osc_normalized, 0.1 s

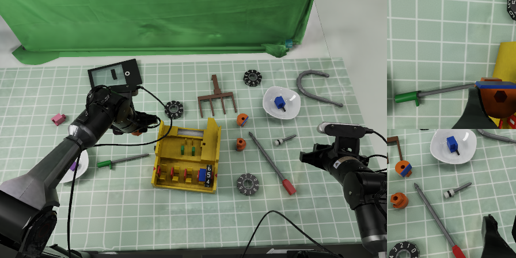R 263 -324 205, 63 -7 -77, -8 -100 3, 24. L 351 161 148, 26 -3 -97, 7 -100 5, 39. Camera -1 -1 860, 44 0 -90, 0 -100 0

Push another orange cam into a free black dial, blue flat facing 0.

[0.000, 0.000, 0.000, 0.000, 0.000, 0.000, 0.54, -0.029, -0.082, 0.018, -0.014, 0.008, -0.073, 1.00]
